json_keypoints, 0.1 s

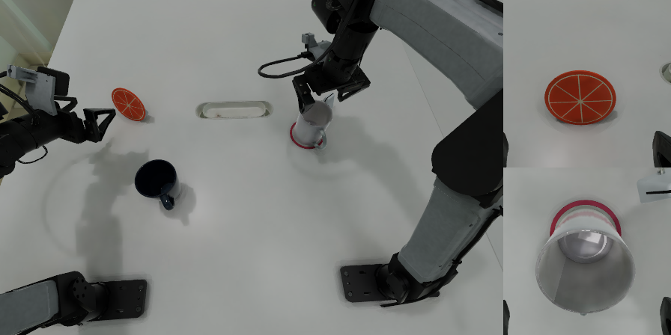R 384 -194 142, 1 1 -100, 30 -96 0, 98. L 392 327 141, 80 -32 -51, -37 -93 1, 97. Camera 50 -5 560, 39 -4 -92, -6 -100 2
{"right": {"points": [382.4, -194.5, 262.4, 366.5, -137.1, 142.6, 401.5, -250.0, 142.2]}, "left": {"points": [296.0, 365.6, 201.9, 370.4, 272.8, 141.1, 413.4, 382.0, 140.3]}}

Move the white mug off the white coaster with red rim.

{"right": {"points": [384.7, -194.2, 236.3, 368.5, -137.4, 116.3, 403.2, -250.3, 116.3]}, "left": {"points": [296.1, 365.6, 202.1, 370.3, 272.4, 141.2, 413.6, 382.4, 140.5]}}
